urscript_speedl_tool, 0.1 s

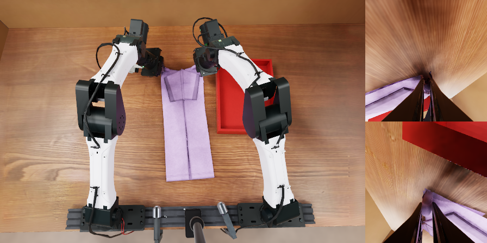R 59 768 483, -30 90 31, 25 39 -89, 11. L -78 769 473, 44 87 21, 13 -29 95, 11. Camera 791, 0 95 31, 100 0 0

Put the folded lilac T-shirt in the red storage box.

speedl(in_tool([0.002, 0.012, 0.014, -0.03, 0.02, 0.01]), a=5) # right
rq_move(255) # right
speedl(in_tool([0.001, 0.004, 0.000, 0.00, 0.00, 0.00]), a=5) # left
rq_move(255) # left
